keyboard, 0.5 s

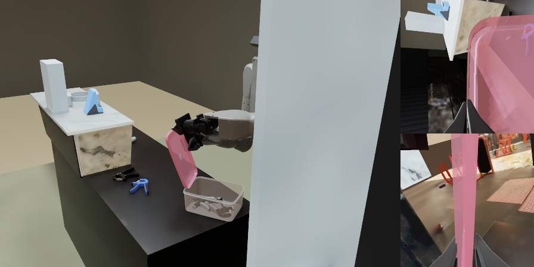R -62 639 1539, -22 0 -98, -91 35 21, 17. L -114 508 1457, -70 31 64, 34 94 -9, 1. Base. Head 0 55. Camera 937, 0 34 94, 100 0 0

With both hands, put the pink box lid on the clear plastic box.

R> a1 r2 i1 j5 x17 L> d8 r7 s2 i1 j5 x1
